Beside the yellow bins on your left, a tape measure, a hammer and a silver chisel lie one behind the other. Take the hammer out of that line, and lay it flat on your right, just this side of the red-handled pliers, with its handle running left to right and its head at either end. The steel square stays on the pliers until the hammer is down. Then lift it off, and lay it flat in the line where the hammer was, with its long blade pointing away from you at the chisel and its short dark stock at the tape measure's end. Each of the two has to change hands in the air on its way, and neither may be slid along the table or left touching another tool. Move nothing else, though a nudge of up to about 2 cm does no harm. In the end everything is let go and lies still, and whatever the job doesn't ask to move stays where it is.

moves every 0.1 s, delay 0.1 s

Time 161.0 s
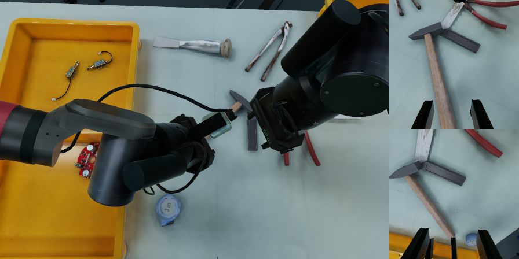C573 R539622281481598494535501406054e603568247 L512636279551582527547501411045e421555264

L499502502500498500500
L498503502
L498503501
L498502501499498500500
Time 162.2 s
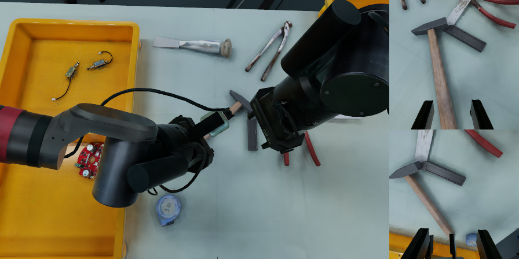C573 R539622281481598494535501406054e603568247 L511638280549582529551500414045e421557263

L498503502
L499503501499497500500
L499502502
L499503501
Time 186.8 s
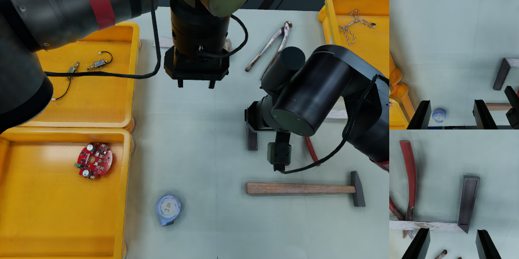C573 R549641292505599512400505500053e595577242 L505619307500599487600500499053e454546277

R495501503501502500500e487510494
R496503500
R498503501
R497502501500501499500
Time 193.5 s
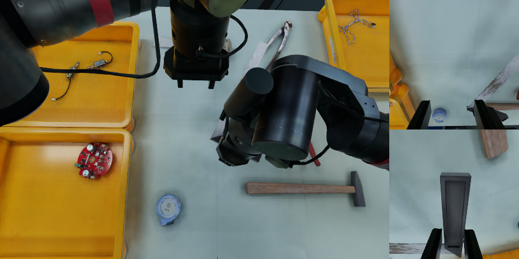C573 R525634278489599504457499410023e592572251 L505619307500599486600500499053e454545278

R486490497500486501490
R483487496500482501490
R481486496499481501490e490487519
R482486496499481501490e490486520
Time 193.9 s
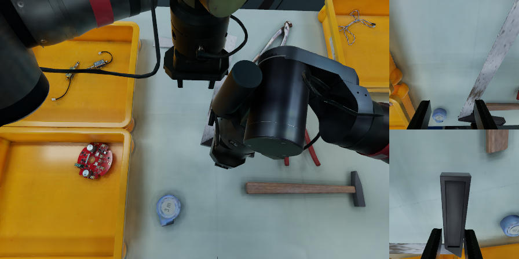C573 R519630276487599500479497402023e589570255 L505620307500599486600500499053e454545278

R486488498500485501490
R489491498500490501490
R494496499500495501490
R498498500
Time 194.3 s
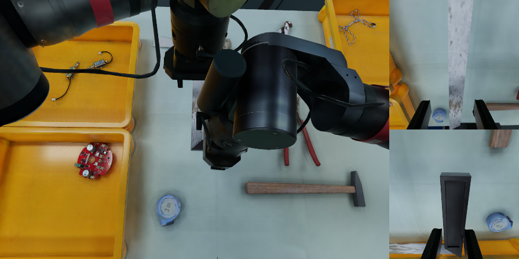C573 R515626274486599497498496400023e586567260 L505620307500599486600500499053e454545278

hold
hold
L501503498500500500493
L501506497500500500493
L501510495499500500496
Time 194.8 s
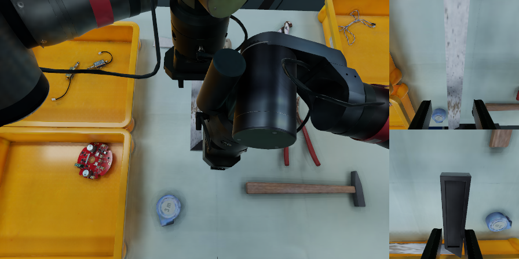C573 R514626274486599496498496400023e586567260 L505620307500599487600500499049e454546278

L502512493
Re501493505 L501514493
Re501492506 L501514493
L501511493500501499500
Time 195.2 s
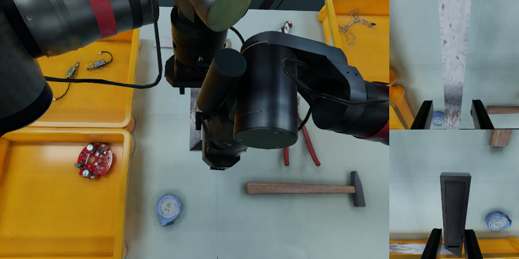C573 R514626274486599496498496400023e586566261 L505625305500599486600500500047e454548277

L501509494
L500505497500500500460
L500502498500500500460
L501500499500501500468
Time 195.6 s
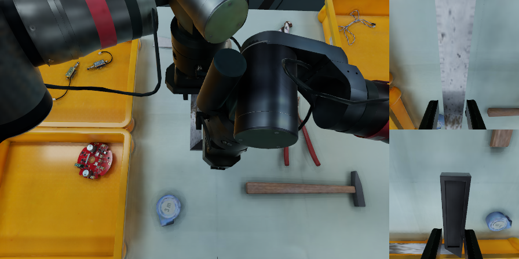C573 R514626275486599497498496400023e586565262 L506628303501599486600499500029e453550276

L501500499500501500476
L501500499500501500476
L500500499500501500476
R500500500500500500521
R500500500500500500521
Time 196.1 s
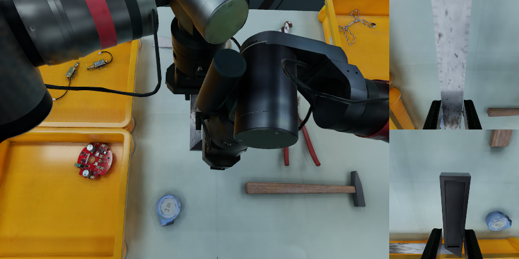C573 R514626274486599497498496400025e586565262 L506628303501599486600499499025e453550276

R500500500500500500516
hold
hold
hold
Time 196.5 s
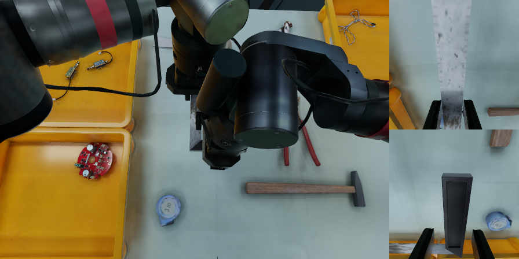C573 R514626274486599497498496400042e586565262 L506628303501599486600499499025e453550276

hold
R500498500 L500503500
R501496499 L500505500
R503492499 L500510500
R504490499 L500513500
R504489499 L497513499
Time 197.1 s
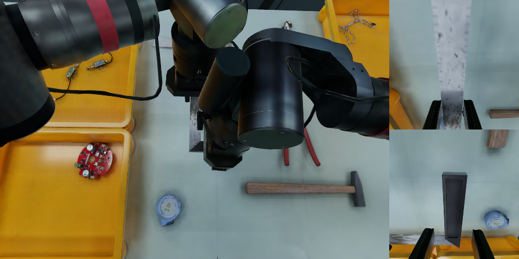C573 R515623274486599496499496400042e587564262 L506630303501599486600499498025e454551276

R504489499e505488507 L495513499
R504494500501500499511e505488506 L493512499
R505498501501499499511 L491511498
R506500500500500500506 L490510498
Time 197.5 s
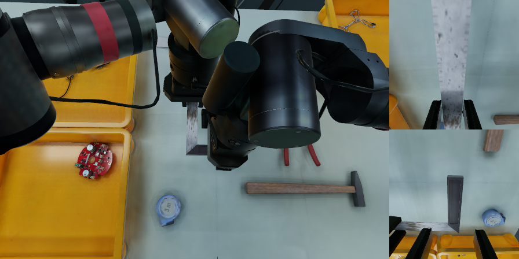C573 R516620273486599497499497400050e589560264 L503635302501599486600499498025e453553274

R507500500 L491510498
R508500500 L491510498
R509500500 L491510498
R510500500 L490511498
